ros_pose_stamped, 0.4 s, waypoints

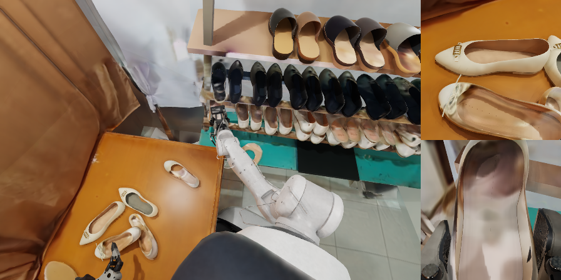R 442 -558 119, 65 -70 -31, -73 -68 0, 62. L 455 237 210, 96 -16 -24, -16 -99 2, 120. Camera 186 -81 953, 22 -35 -91, -84 -54 0
right_pose: {position: {x: 0.4423, y: -0.5579, z: 0.1186}, orientation: {x: 0.742, y: -0.322, z: 0.538, w: 0.235}}
right_gripper: {position: 0.0621}
left_pose: {position: {x: 0.4553, y: 0.2367, z: 0.2105}, orientation: {x: 0.787, y: -0.057, z: 0.612, w: 0.056}}
left_gripper: {position: 0.1202}

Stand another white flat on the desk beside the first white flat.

right_pose: {position: {x: 0.3676, y: -0.4884, z: 0.1661}, orientation: {x: 0.710, y: -0.302, z: 0.585, w: 0.249}}
right_gripper: {position: 0.0214}
